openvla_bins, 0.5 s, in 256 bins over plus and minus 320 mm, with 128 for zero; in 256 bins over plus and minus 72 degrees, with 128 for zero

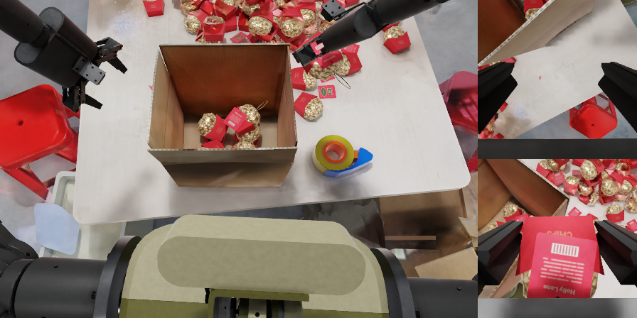R 149 -229 682, -29 -7 95, 78 -60 19, 66. L -265 -148 691, 15 17 97, -55 83 -6, 76. Camera 978, -2 -35 -94

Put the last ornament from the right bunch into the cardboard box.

82 146 125 128 117 116 182 128 128 128 128 128 128 255
